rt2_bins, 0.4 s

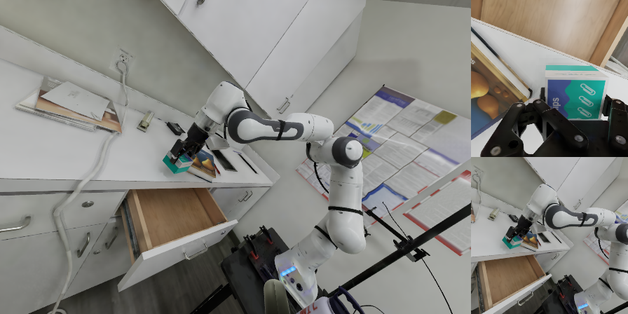R 555 428 77, 4 0 -100, -32 95 -1, 71. Camera 156 789 374, 49 -83 -26, -59 -54 61

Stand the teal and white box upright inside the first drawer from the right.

0 127 128 128 129 128 128 165
